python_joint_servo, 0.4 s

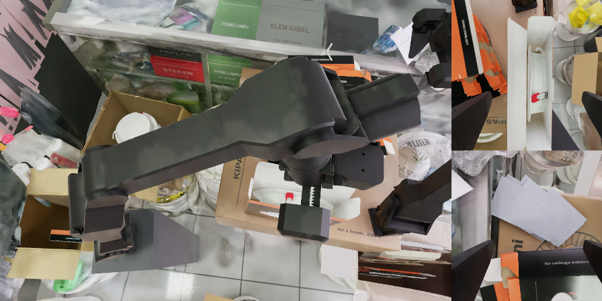R joints -15 103 95 -83 0 81, 315 -394 154, -2 0 -100, -99 11 2, 86. L joints -80 108 123 -88 8 24, 46 -77 254, -8 -30 -95, -97 26 0, 85. Camera -53 57 684, 36 -1 -93, -7 -100 -2
right.servo_j([-0.259, 1.803, 1.660, -1.452, 0.005, 1.420])
right.gripper.move(0.086)
left.servo_j([-1.393, 1.887, 2.144, -1.544, 0.139, 0.423])
left.gripper.move(0.085)

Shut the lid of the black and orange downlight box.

left.servo_j([-1.372, 1.897, 2.159, -1.545, 0.157, 0.447])
left.gripper.move(0.086)
